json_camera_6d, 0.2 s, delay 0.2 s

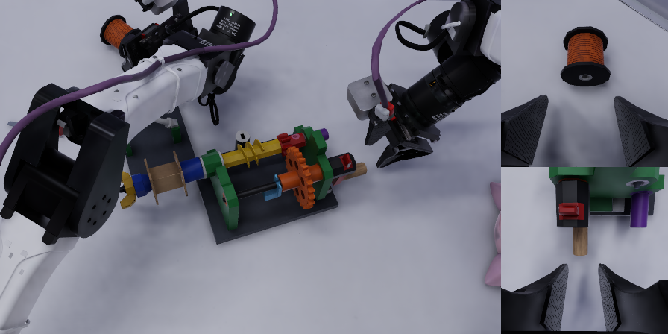R 181 -24 731, -64 53 56, -34 -85 41, 32. L -178 -191 849, -75 -43 50, 65 -64 42, 73. Camera 706, 5 -47 -88
{"right": {"position": [0.181, -0.024, 0.731], "rotation": [-0.687, -0.073, -0.723, -0.339, -0.848, 0.408], "gripper": 0.032}, "left": {"position": [-0.178, -0.191, 0.849], "rotation": [-0.141, -0.637, -0.758, 0.647, -0.639, 0.416], "gripper": 0.073}}

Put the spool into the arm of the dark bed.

{"right": {"position": [0.181, -0.024, 0.731], "rotation": [-0.687, -0.074, -0.723, -0.340, -0.847, 0.409], "gripper": 0.032}, "left": {"position": [-0.191, -0.208, 0.859], "rotation": [-0.158, -0.610, -0.776, 0.654, -0.654, 0.380], "gripper": 0.072}}
